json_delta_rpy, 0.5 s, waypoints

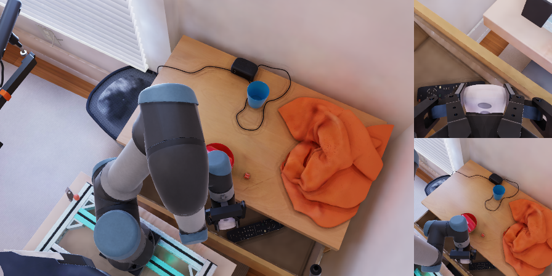R 205 -229 -32, -34 -33 -88, -62 78 -5, 53. Camera -46 -288 1323, 34 18 -93, 47 -89 0

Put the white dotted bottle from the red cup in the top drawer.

{"arm": {"position": {"x": 13.0, "y": 34.2, "z": -95.7}, "rotation": {"roll": 14.8, "pitch": -15.4, "yaw": -10.8}, "grip": 0.15}}
